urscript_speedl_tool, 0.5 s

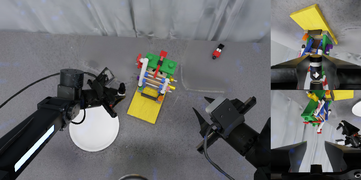R 170 487 114, -48 51 71, -73 21 -65, 39. L -51 637 187, 74 61 29, -56 31 77, 24. Camera 768, 0 95 31, 100 0 0

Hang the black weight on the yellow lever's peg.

speedl(in_tool([-0.060, 0.077, 0.144, -0.61, -0.62, -0.89]), a=5) # right
rq_move(132) # right
speedl(in_tool([-0.062, -0.038, -0.012, 0.08, -0.32, 1.25]), a=5) # left
rq_move(255) # left
